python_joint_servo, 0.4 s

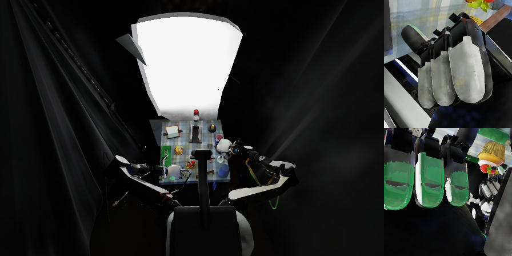R joints -39 -41 53 -59 27 -16, 368 -183 69, -36 35 -86, -70 -72 0, 30, tips 49 105 69, 59 57 79, 27 85 -5, 45 78 -12, 57 80 -32. L joints 65 -41 41 58 -48 73, 254 160 29, -9 1 -100, -7 -100 0, 30, tips 37 -101 73, 40 -48 79, 18 -76 6, 34 -76 -8, 48 -75 -21. Camera -171 38 1256, 55 -1 -84, -1 -100 0
right.servo_j([-0.683, -0.720, 0.918, -1.026, 0.464, -0.278])
right.gripper.move(0.030)
right.move_thumb(0.049, 0.105, 0.069)
right.move_index(0.059, 0.057, 0.079)
right.move_middle(0.027, 0.085, -0.005)
right.move_ring(0.045, 0.078, -0.012)
right.move_little(0.057, 0.080, -0.032)
left.servo_j([1.142, -0.715, 0.710, 1.008, -0.840, 1.266])
left.gripper.move(0.030)
left.move_thumb(0.037, -0.101, 0.073)
left.move_index(0.040, -0.048, 0.079)
left.move_middle(0.018, -0.076, 0.006)
left.move_ring(0.034, -0.076, -0.008)
left.move_little(0.048, -0.075, -0.021)

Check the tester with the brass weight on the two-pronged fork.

right.servo_j([-0.630, -0.693, 0.911, -1.139, 0.454, -0.173])
right.gripper.move(0.036)
right.move_index(0.059, 0.058, 0.079)
left.servo_j([1.173, -0.758, 0.737, 0.976, -0.846, 1.310])
left.gripper.move(0.028)
left.move_index(0.040, -0.048, 0.080)
